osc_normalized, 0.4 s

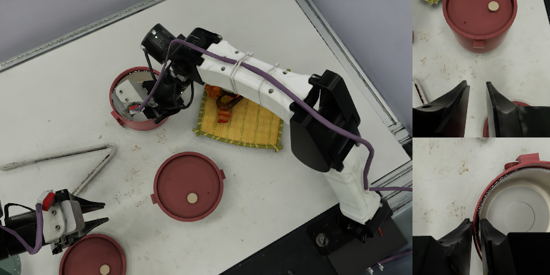R 429 -19 67, -6 70 -71, 99 11 2, 8. L 268 153 177, -12 -88 -47, -99 13 1, 20. Camera 158 2 775, 23 -14 -96, -48 -88 1

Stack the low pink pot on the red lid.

[-0.009, -0.002, 0.246, 0.004, -0.001, 0.003, 1.00, 0.000, 0.000, 0.000, 0.000, 0.000, 0.000, 0.54]
